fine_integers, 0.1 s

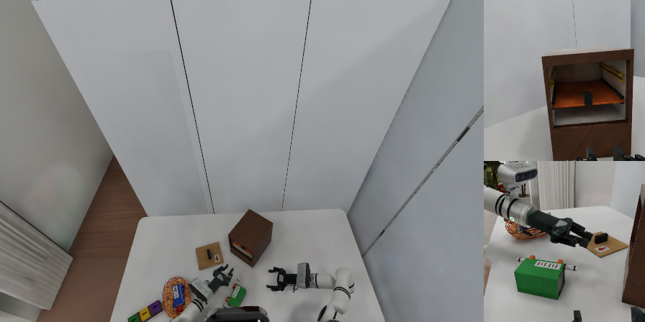R 333 -146 80, 23 85 -48, 97 -24 3, 60. L 384 47 82, 76 -59 -26, -62 -78 -4, 24. Camera -48 -35 1271, 69 -1 -72, -4 -100 -3
33287,-14642,7954,-17819,-14174,-10944,6000,38361,4745,8241,20988,-7742,16314,2437

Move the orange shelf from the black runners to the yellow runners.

33287,-14642,7954,-17819,-14174,-10944,6000,40357,3010,8878,20421,-7161,16559,2376
